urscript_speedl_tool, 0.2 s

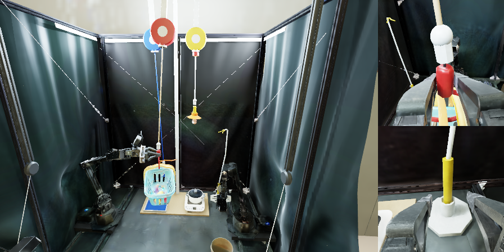R 246 908 1241, 6 8 99, 100 2 -6, 48. L -176 467 997, 99 2 17, 17 5 -98, 20. Camera 1026, 0 28 96, 100 -1 0

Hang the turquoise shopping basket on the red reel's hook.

speedl(in_tool([0.000, 0.000, 0.000, 0.00, 0.00, 0.00]), a=5) # right
rq_move(46) # right
speedl(in_tool([0.110, -0.082, 0.121, 0.03, -0.01, -0.02]), a=5) # left
rq_move(255) # left
